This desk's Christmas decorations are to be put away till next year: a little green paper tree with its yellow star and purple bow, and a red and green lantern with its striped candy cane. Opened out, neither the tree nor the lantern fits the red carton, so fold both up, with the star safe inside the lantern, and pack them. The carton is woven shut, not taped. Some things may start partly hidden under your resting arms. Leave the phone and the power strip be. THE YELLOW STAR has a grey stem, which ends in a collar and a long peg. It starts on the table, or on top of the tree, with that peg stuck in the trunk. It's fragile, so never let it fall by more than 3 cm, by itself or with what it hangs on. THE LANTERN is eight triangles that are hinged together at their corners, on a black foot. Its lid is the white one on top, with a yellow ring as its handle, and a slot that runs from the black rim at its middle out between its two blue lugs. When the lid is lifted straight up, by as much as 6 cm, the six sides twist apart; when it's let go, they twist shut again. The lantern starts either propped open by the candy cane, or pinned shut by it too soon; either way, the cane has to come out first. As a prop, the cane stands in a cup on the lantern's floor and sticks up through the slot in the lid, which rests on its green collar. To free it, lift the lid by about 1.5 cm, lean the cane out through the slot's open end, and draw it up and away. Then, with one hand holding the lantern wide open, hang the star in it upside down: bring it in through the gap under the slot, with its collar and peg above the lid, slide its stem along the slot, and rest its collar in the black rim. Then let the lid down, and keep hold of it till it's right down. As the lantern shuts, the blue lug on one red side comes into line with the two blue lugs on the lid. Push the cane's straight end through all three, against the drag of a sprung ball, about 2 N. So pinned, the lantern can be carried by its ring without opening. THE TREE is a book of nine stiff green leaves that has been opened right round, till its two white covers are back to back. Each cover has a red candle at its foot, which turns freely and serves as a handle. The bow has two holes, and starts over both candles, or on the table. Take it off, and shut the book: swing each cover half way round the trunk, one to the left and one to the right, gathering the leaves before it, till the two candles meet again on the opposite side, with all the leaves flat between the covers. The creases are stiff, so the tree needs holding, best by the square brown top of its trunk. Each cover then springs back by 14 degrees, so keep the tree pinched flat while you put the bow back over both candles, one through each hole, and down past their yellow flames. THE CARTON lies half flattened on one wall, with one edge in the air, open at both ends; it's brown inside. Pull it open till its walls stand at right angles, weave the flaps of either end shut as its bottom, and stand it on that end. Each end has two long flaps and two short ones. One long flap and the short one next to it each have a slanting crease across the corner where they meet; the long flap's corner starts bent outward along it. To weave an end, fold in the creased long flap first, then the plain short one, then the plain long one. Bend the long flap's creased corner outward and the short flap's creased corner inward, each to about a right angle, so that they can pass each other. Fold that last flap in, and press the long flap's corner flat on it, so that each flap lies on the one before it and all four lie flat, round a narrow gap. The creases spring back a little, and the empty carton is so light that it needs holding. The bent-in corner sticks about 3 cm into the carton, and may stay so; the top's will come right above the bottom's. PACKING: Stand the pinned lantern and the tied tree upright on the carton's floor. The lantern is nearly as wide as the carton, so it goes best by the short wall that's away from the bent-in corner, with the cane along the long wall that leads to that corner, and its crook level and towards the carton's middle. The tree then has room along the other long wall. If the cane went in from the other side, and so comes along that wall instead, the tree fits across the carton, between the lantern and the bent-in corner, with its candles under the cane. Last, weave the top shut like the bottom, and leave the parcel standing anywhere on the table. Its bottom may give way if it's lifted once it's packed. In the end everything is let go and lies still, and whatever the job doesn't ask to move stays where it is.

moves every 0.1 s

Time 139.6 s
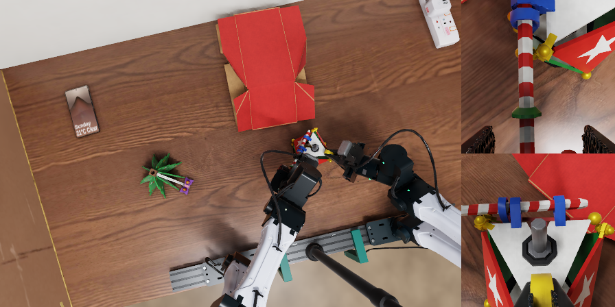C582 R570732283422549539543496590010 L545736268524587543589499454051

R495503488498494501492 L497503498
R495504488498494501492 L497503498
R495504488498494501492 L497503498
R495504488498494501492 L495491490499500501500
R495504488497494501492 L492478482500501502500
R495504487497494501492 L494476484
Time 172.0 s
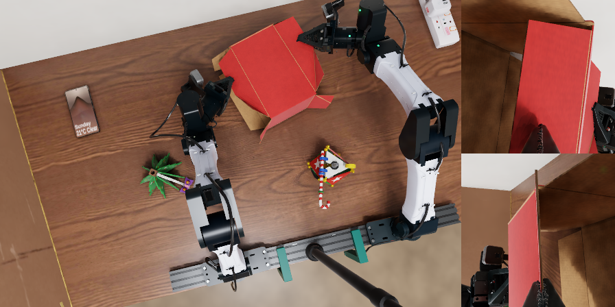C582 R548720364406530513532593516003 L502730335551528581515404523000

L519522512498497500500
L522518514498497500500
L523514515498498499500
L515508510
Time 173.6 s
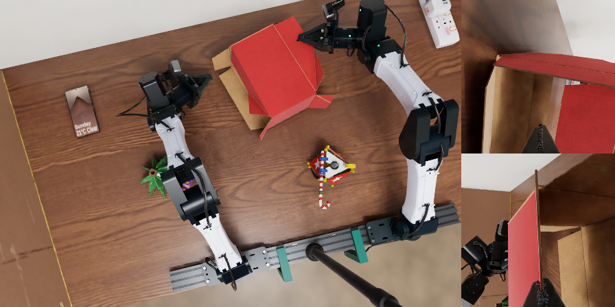C582 R548720364406530514532593516003 L485739340569530566518405526000

L474508525504503501500
L483510532503502502500
L492511535502502502500
L503509533503501502500
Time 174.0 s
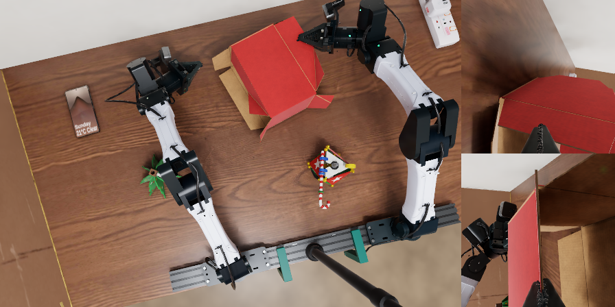C582 R548720364406530514532593516003 L477740351570529565520404522000

L516507532503501502500
L527505523
L530504515
L523506497496498499500
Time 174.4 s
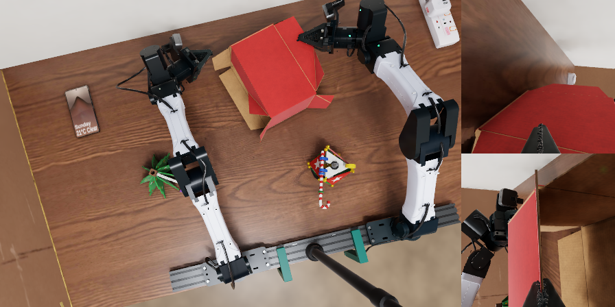C582 R548720364406530514532593516003 L486741359572527564522404516000

L515510480493496498500
L509499471495492499500
L506483471499490500500
L511476473500488500500
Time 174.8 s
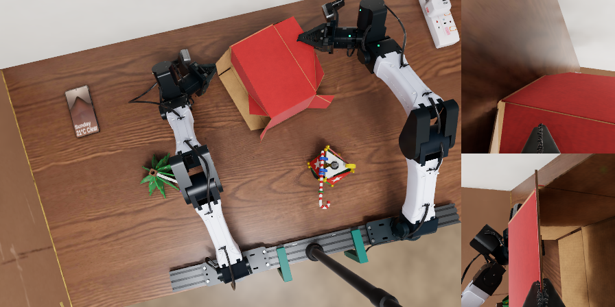C582 R548720364406530513532593516003 L490746351568529567521404520000

L517481475499487499500
L524489478496486498500
L528495482495485497500
L529495490495483497500
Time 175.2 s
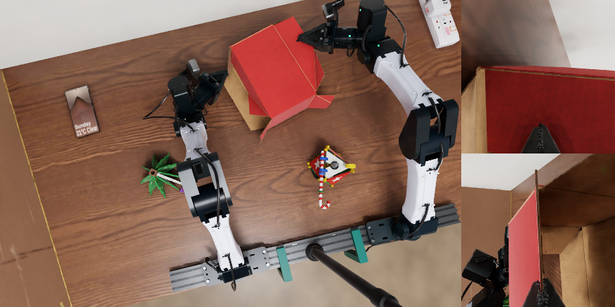C582 R548720364406530513532593516003 L498743345560528575519404520000

L527495496495482497500
L521495506496486498500
L517495513498491498500
L508494510500494499500
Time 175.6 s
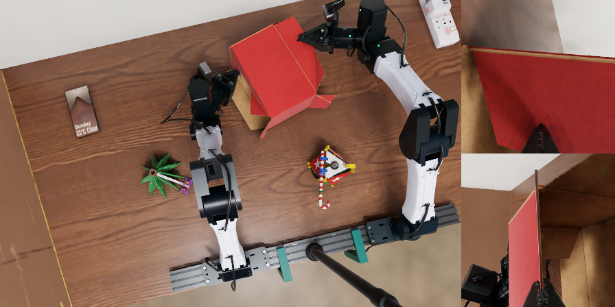C582 R548720364406530514532593516003 L505744346552530580515405526000

L504492507501496500500
L494493495501502503500
L483493483501506506500
L474491473502510508500
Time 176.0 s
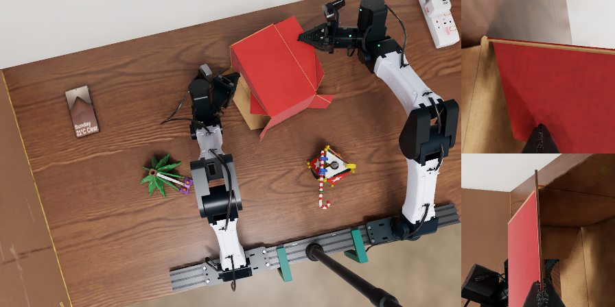C582 R549720365406530514532593516003 L505747344553535577517406531000

L475483478506508508500
L469473478510509509500
L471472473509511510500
L467473469509512511500
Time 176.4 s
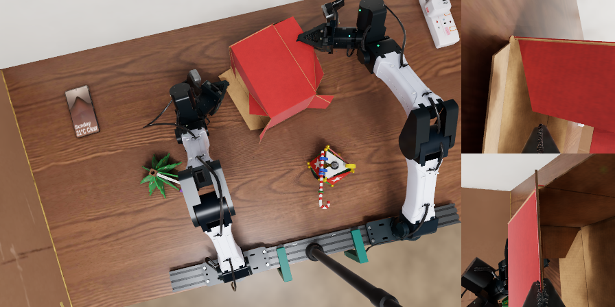C582 R548720364406530513532593516003 L496746336558539572524408530000

L472472479511510510500
L482482479508508511500
L492494475503506512500
L495504470499505513500
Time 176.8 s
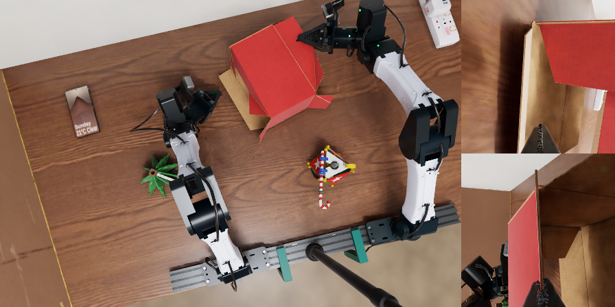C582 R548720364406530513532593516003 L492746329560543567532410529000

L503510468496504515500
L508515471495503516500
L512514475495502515500
L510508483497502512500
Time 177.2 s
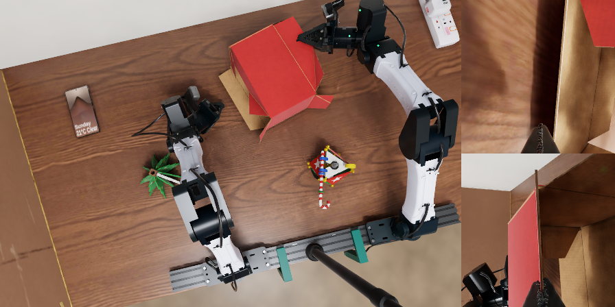C582 R548720364406530513532593516003 L495751320558555561544417534000

L508509491498501510500
L504510496500500508500
L503512497500499506500
L503513497500499505500
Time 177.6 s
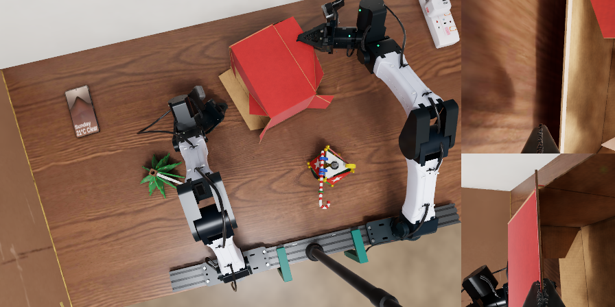C582 R548720364406530513532593516003 L497753321555558560550419532000

L503515496498499503500
L504517495497499502500
L504519495497499501500
L505522495497499501500
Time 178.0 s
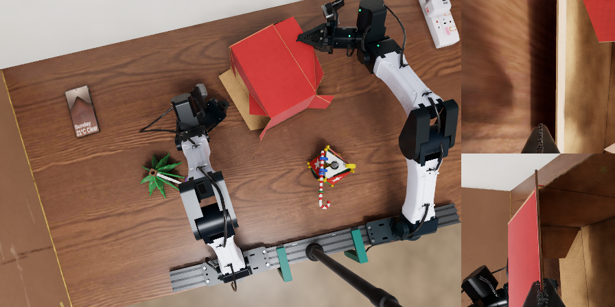C582 R548720364406530513532593516003 L498753323554558561552420530000

L505523495496498500500
L504522493495498500500
L502519491495498500500
L500517491495498500500
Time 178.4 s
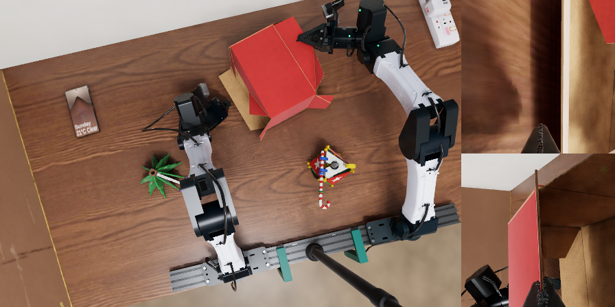C582 R548720364406530513532593516003 L499755324554558561552420529000

L500516491495498500500
L500516491495498500500
L500516491495498500500
L500516491495498500500
L501515491495498500500
L501514491496498499500
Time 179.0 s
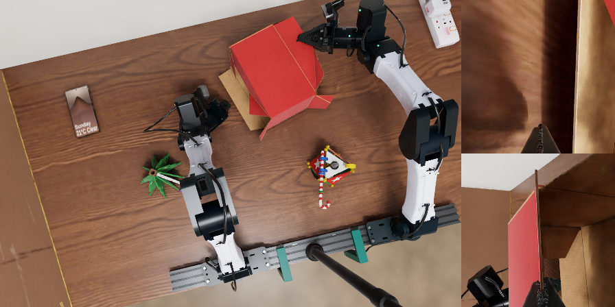C582 R548720364406530513532593516003 L499757323553559561552421532000

L501509494
L500505496
L500504497
L500504497
L500504497
L500504497
L500504497
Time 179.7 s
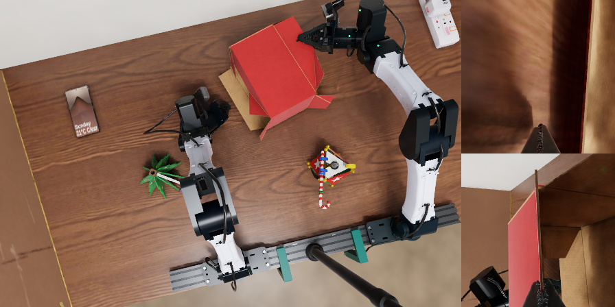C582 R548720364406530513532593516003 L499758322553560560552421533000

L500504498
L500503499
hold
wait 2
L503494510502500501500
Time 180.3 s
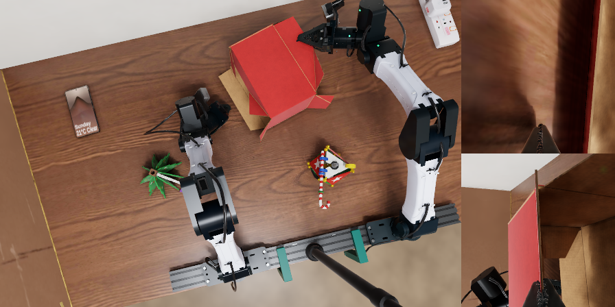C582 R548720364406530513532593516003 L499759321553560560551421533000

L506488521504501502500
L510487526504501501500
L511485529505501501500
L509477522504500501500
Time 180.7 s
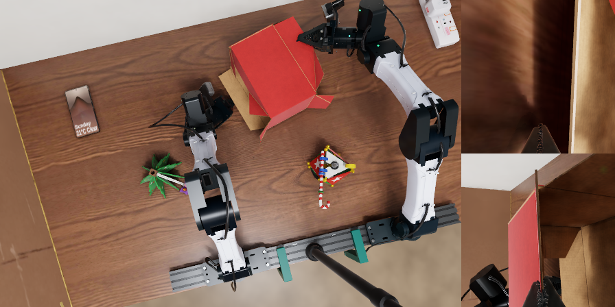C582 R548720364406530513532593516003 L503758326553560560552421532000

L506470517504500501500
L507468510504501498500
L511466506506503496500
L515461508510503493500
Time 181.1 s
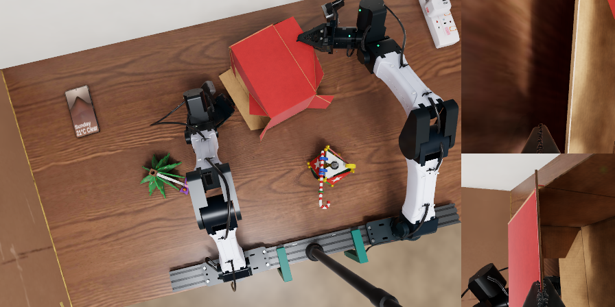C582 R548720364406530513532593516003 L503758327553560560551421534000

L519456510513504491500
L524462508513504488500
L526470506511504486500
L527474505509504486500
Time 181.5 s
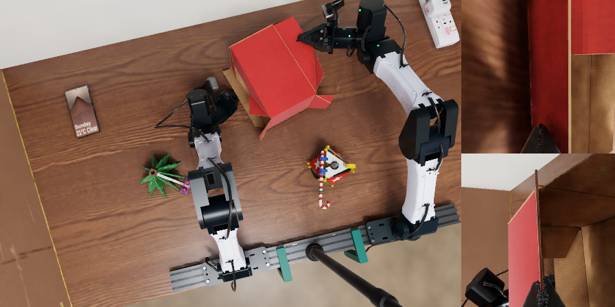C582 R548720364406530513532593516003 L507753331557548567545414523000

L528477505508505487500
L527475512507504491500
L525475519506503495500
L521478516504503497500
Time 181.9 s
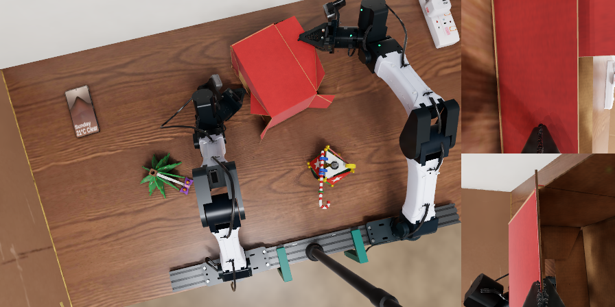C582 R549720365406530514532593515003 L511750333558541570540410519000

R498500499 L517479514505504498500
R498500499 L500480502505503498500
R498500499 L487480492505504498500
R497500499 L477480483504504498500
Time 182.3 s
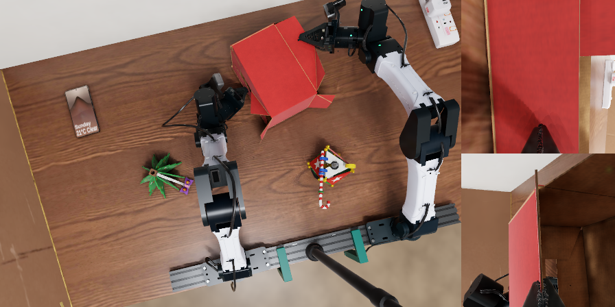C582 R549720365406530514532593516003 L512750334559541570538410520000

R497500499 L478480483504504499500
L472476480505502500500
L471470478507503500500
L467469474507503500500
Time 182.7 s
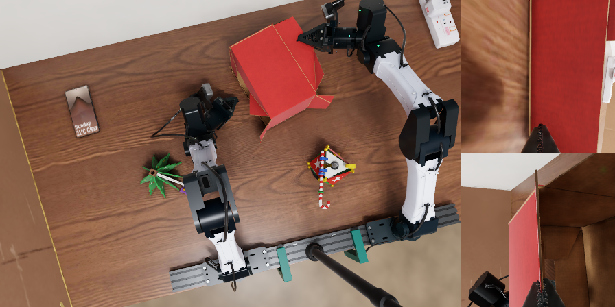C582 R548720364406530513532593516003 L503752325560542568535410524000

L472471480508503500500
L486468476512503502514
L499466471516504503510
L513465468517504504521
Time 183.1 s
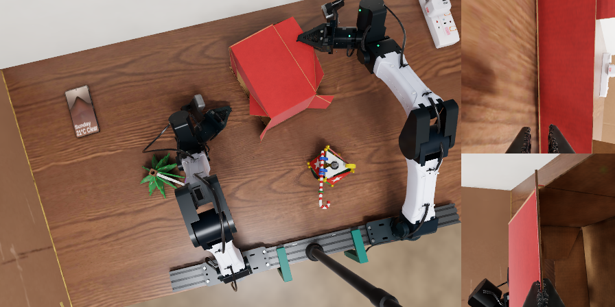C582 R548720364406530513532593516003 L500749316560538571537409517014

L520466470516503505513
L521472475512503504507
L522474474511502503515
L523474472512501503515
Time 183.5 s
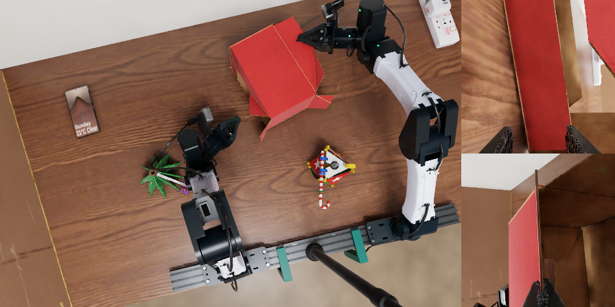C582 R548720364406530513532593516003 L506744306560531574541409505034

L517477476510500502508
L516477477509499501516
L514479478509499501515
L515479477509499501507
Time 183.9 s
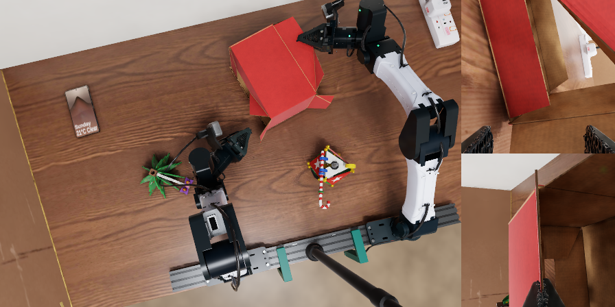C582 R548720364406530513532593516003 L512740297560525576542409497052

L509482486507499501500
L507486489505499501515
L506487491505499502515
L507487490506499502507
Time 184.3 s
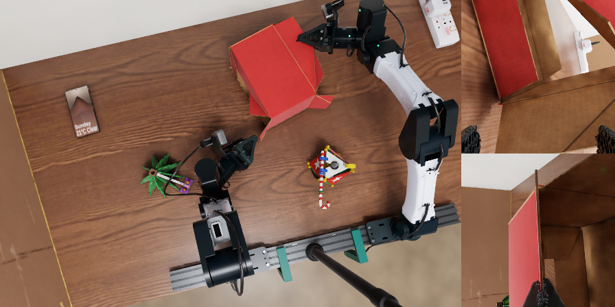C582 R548720364406530513532593516003 L516740292560523577542410495067

L506487492506499502500
L505488494505499501500
L504488495505499501500
L504487495505499501500
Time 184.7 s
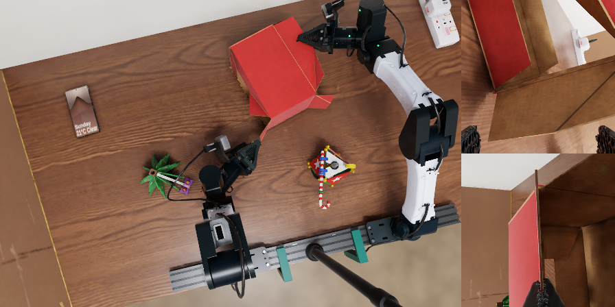C582 R548720364406530513532593516003 L518739289559522578543410493067

L504487495505499501500
L504487496505499501500
L502488499504499501500
L500488501504499501500
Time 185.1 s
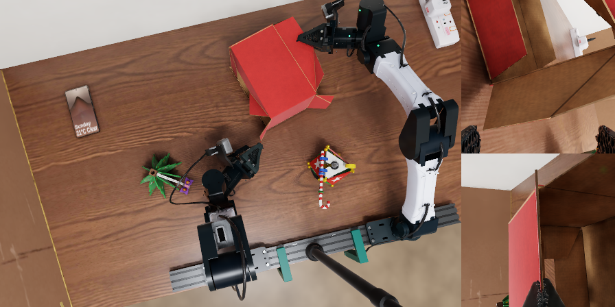C582 R548720364406530513532593516003 L519739287559521578542410493067

L499488502504500502500
L499488502504500502500
L499488502505500502500
L499489502505500502500
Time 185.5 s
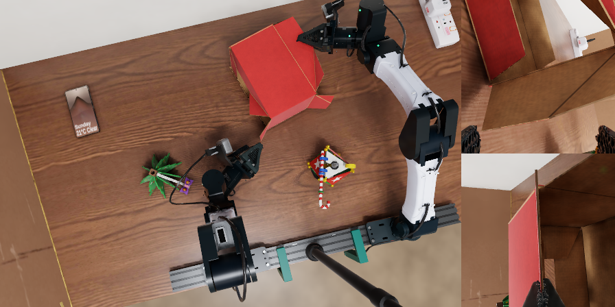C582 R548720364406530513532593516003 L519739287559521578542410492067

L499489502504500502500
L499490502504500501500
L499490502504500502500
L499490502504500502500
L499490502504500501500
L500490502504500501500
L499490502504500501500
L499491501503500501500
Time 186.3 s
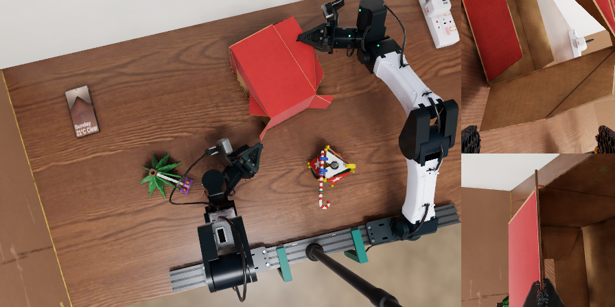C582 R548720364406530513532593516003 L519738287559521578543410492067

L500491501503500501500
L500491501503500501500
L499491501503500501500
L499491501503500501500
L500491501503500501500
L500491501503500501500
L500491501503500501500
L499491501503500501500
L499491501503500501500
L500492501
L500493501
L500493501
L505488510503498500500
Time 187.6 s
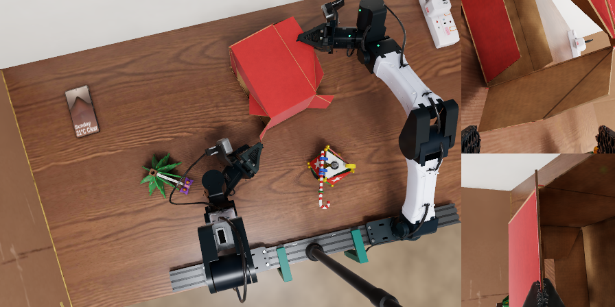C582 R548720364406530513532593516003 L519738288559520578543410491067

L510484516503497499500
L511481521504496498500
L507481524505495498500
L505483524505496499500
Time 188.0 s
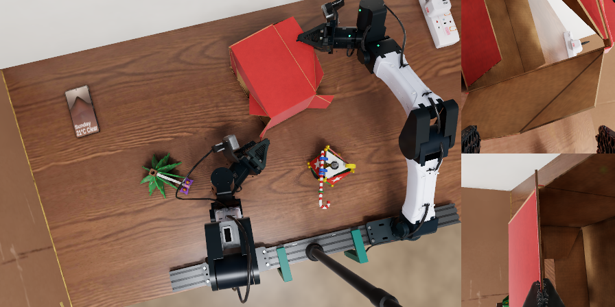C582 R548720364406530513532593516003 L524736291558519579541409491067

L502489519503497499500
L502495516501497500500
L502497515
L504498515
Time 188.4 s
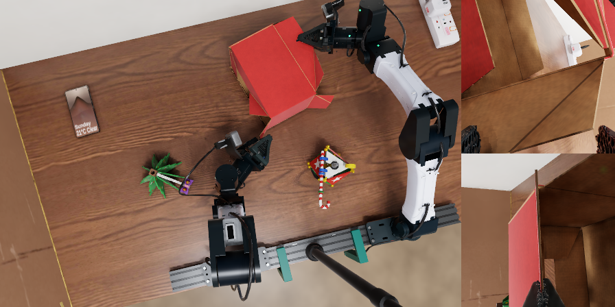C582 R548720364406530513532593516003 L526736293557519580541409493067

L501497513
L502497511502499500500
L503496511502499500500
L505498511501500500500
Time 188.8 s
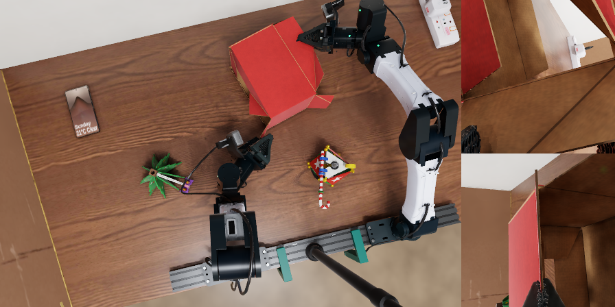C582 R548720364406530513532593516003 L527738294556520580541409495067

L504496511
L502494510
L501493509
L501494509
L501494509
L501494509
L501493509
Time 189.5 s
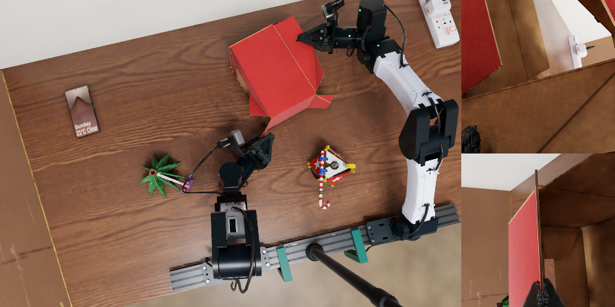C582 R548719364406530513532593516003 L527738294556521580541409495067

L501493509
L500495507
L500496505
L499496505
L499496505
L500496505
L500496505
L499496505
L499496505
L500496505
L500496505
L499496505
L499496505
L500496505
L500496505
L499496505
L499496505
L500496505
L499496505
L494495508498498494496
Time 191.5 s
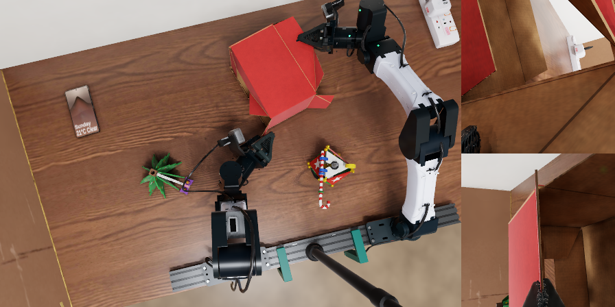C582 R548720364406530513532593516003 L527738295556520580540409494066

L489493510494497487500
L488494510491496482491
L489495508489496480493
L491498507487495479492
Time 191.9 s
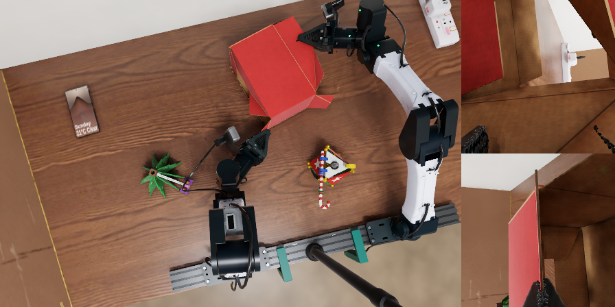C582 R548720364406530513532593516003 L526738296556519581526404505057

L492498506486496478495
L490499508486495478500
L489499509485494477500
L489499509485494477500
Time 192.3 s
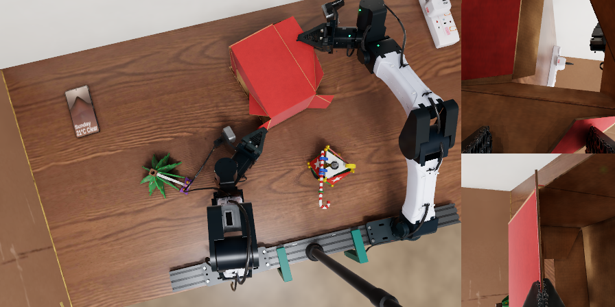C582 R548719364406530513532593516003 L525738297557519580508402518054

L490498509485494478500
L491499509487495479493
L492500509488495481493
L498505509490496485491
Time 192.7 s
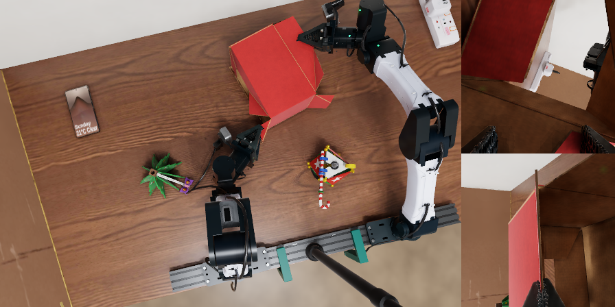C582 R548719364406530513532593516003 L524739299556519581484407532046

L503506509492497489494
L504508509497499495491
L503508508501500500493
L504508507506502508491
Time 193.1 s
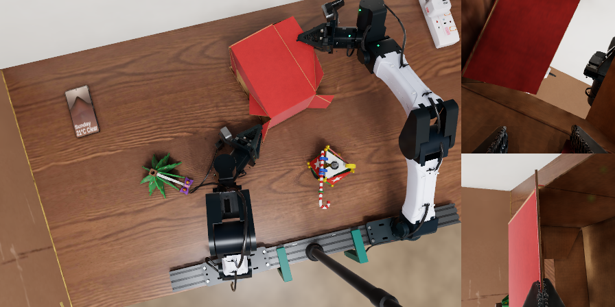C582 R548719364406530513532593516003 L525742300555519581479409536035

L504508506510503514494
L503504505510502513500
L502502504508502509500
L495498491503502508505
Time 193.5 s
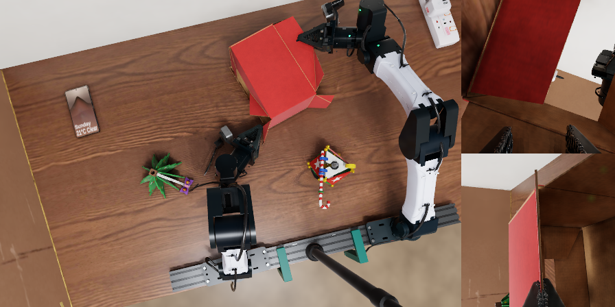C582 R548719364406530513532593517003 L524744301554520582488406531032

L488495477501503508505
L484491469500503508500
L480482469504503510506
L481480469506504512506
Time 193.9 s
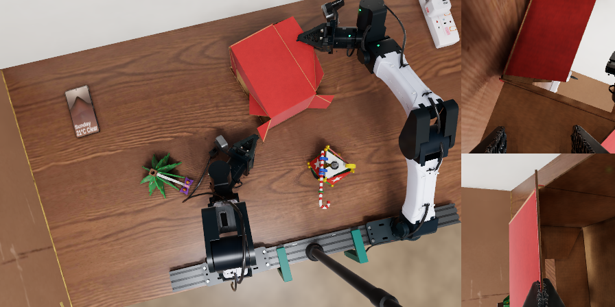C582 R548719364406530513532593515003 L520744291553528580494407537039

L499483470507506516486
L515486474507506518483
L521490479506505517491
L520493486506503516476
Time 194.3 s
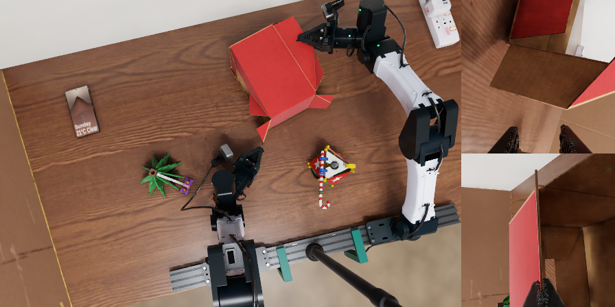C582 R548719364406530513532593515003 L524741284554533577508406534024

L514495492505500514476
L510497494504499512494
L506498495504498510500
L504498496503498508500
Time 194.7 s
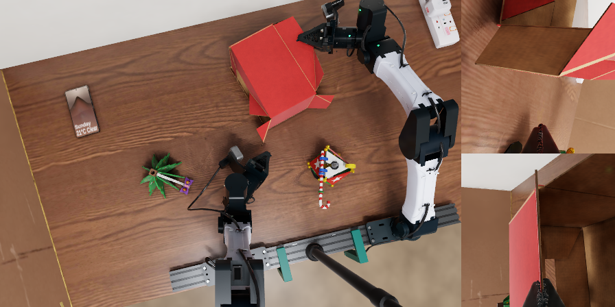C582 R548719364406530513532593515003 L530740281552536577519407531000

L503499496502498507500
L504498496502499507500
L504498496502499506500
L504498496503499506500
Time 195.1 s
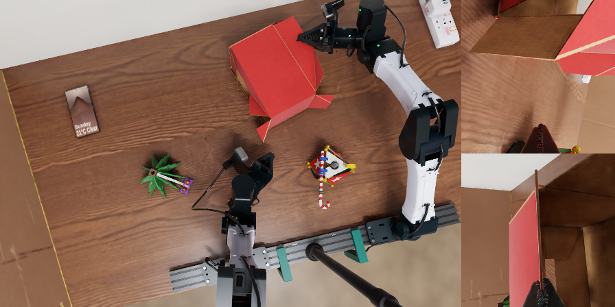C582 R548719364406530513532593515003 L532739281550538577523408531000

L501498497502499505500
L498500497502499504500
L497499498502499503500
L498499498502499503500
